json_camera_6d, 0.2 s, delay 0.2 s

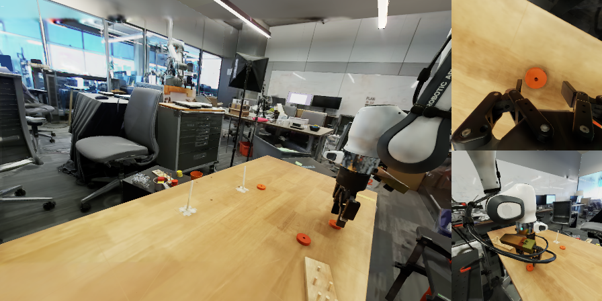R 350 211 569, -12 95 30, -32 25 -91, 61. Camera 359, 13 -95 -30
{"arm": {"position": [0.350, 0.211, 0.569], "rotation": [0.940, 0.205, -0.271, -0.318, 0.249, -0.915], "gripper": 0.061}}

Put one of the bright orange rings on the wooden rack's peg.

{"arm": {"position": [0.354, 0.217, 0.577], "rotation": [0.939, 0.207, -0.275, -0.322, 0.243, -0.915], "gripper": 0.060}}
